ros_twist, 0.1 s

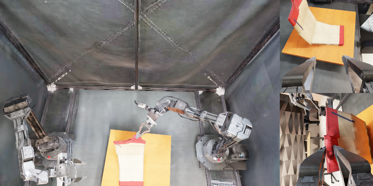R 27 -11 285, -66 70 -25, 32 -4 -95, 10. L -137 224 298, 14 -80 -58, -99 -16 -1, 50. Camera -214 -6 1243, 44 -1 -90, 1 -100 2

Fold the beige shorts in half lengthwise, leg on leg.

right_twist: {linear: {x: 0.066, y: -0.008, z: -0.035}, angular: {x: 0.04, y: -0.04, z: -0.03}}
right_gripper: {position: 0.000}
left_twist: {linear: {x: 0.000, y: 0.000, z: 0.000}, angular: {x: 0.00, y: 0.00, z: 0.00}}
left_gripper: {position: 0.050}
